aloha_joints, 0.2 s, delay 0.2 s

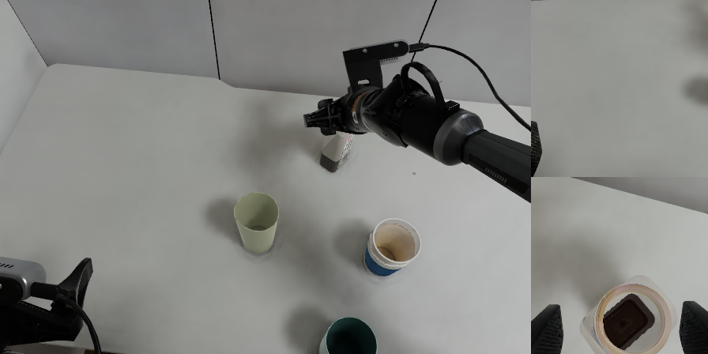R joints 35 115 -83 -28 29 37, 456 -48 160, 60 16 -79, 28 -96 2, 61. L joints -2 0 -27 1 62 -2, 113 299 276, 85 0 -53, -2 -100 -3, 100. Camera -9 36 717, 50 5 -86, 11 -99 0
[-0.039, 0.005, -0.477, 0.017, 1.084, -0.027, 1.00, 0.604, 2.002, -1.454, -0.494, 0.509, 0.644, 0.61]

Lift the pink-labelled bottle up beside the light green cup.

[-0.039, 0.005, -0.477, 0.017, 1.084, -0.027, 1.00, 0.593, 2.014, -1.462, -0.499, 0.500, 0.648, 0.61]
